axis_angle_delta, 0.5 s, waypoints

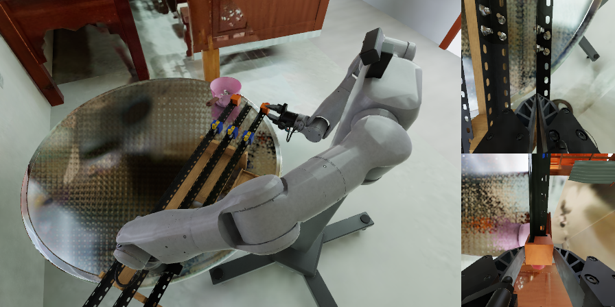R 361 -274 100, 99 -13 0, 0 1 100, 40. L 389 528 104, -1 -5 -100, -100 -2 1, 2. Camera 120 640 940, 26 -56 -78, -91 -42 0

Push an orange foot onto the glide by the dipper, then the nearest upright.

right position: -0.2 0.2 0.0; rotation: 0.87 0.13 0.47 0.7; gripper: 5.5
left position: 0.0 -0.1 0.0; gripper: 0.0
